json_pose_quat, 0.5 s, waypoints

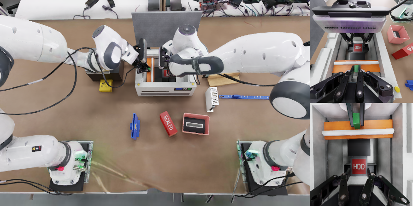R 468 -46 82, -2 12 -99, 100 -3 -2, 56. L 470 93 132, 0 -53 -85, -100 1 0, 14. Camera -14 35 938, 32 2 -95, 0 -100 -2
{"right": {"position": [0.468, -0.046, 0.082], "rotation": [0.049, -0.716, -0.696, -0.034], "gripper": 0.056}, "left": {"position": [0.470, 0.093, 0.132], "rotation": [0.196, 0.675, -0.683, 0.197], "gripper": 0.014}}

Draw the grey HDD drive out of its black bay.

{"right": {"position": [0.468, -0.065, 0.083], "rotation": [0.048, -0.708, -0.703, -0.041], "gripper": 0.016}, "left": {"rotation": [0.196, 0.676, -0.683, 0.197], "gripper": 0.000}}
